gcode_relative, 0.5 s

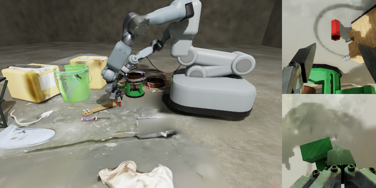R 576 41 127, 56 25 -79, 40 -92 0, 0. L 460 260 83, 1 -50 -87, 100 2 0, 59. Camera 43 1275 603, 20 -89 -40, -98 -22 0

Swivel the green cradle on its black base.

T1 G91 G1 X-13.7 Y20.0 Z0.0 A-0.4 B0.1 C2.4 S0.0
T2 G91 G1 X0.0 Y0.0 Z0.0 A0.0 B0.0 C0.0 S59.9
